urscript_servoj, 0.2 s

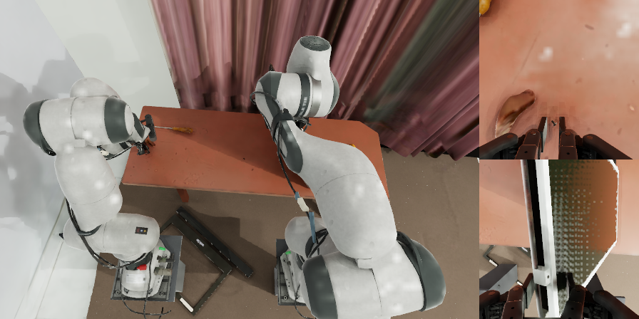R joints -7 -39 20 -138 17 100 4, 337 -173 394, -2 7 -100, 0 -100 -7, 42. L joints -2 19 11 -142 -29 160 105, 460 391 26, 3 -10 -99, -94 -33 0, 18. Camera -180 -41 1171, 47 0 -88, 3 -100 2
servoj([-0.1274, -0.6774, 0.3448, -2.4125, 0.2959, 1.7457, 0.0747]) # right
rq_move(135) # right
servoj([-0.0295, 0.3391, 0.1892, -2.4804, -0.4999, 2.7942, 1.8402]) # left
rq_move(204) # left

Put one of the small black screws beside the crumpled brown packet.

servoj([-0.1270, -0.6564, 0.3388, -2.3927, 0.3002, 1.7651, 0.0546]) # right
rq_move(247) # right
servoj([-0.0507, 0.3028, 0.2135, -2.4952, -0.4660, 2.7762, 1.8082]) # left
rq_move(206) # left
